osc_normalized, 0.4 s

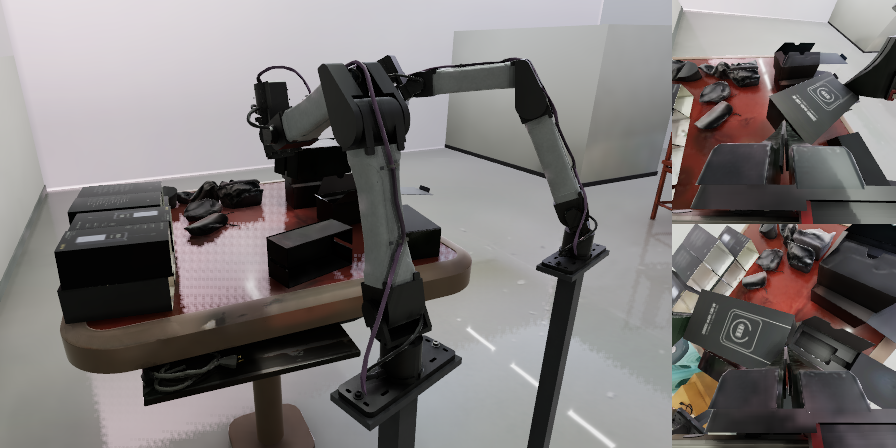R 523 -60 226, 75 42 -51, 34 -91 -25, 0. L 522 131 241, 76 -63 -17, -61 -78 17, 0. Camera -371 769 469, 70 -62 -36, -67 -74 -1

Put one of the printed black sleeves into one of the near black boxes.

[0.024, -0.229, 0.010, -0.008, -0.003, -0.069, 1.00, 0.061, -0.242, -0.012, -0.015, 0.003, -0.065, 1.00]
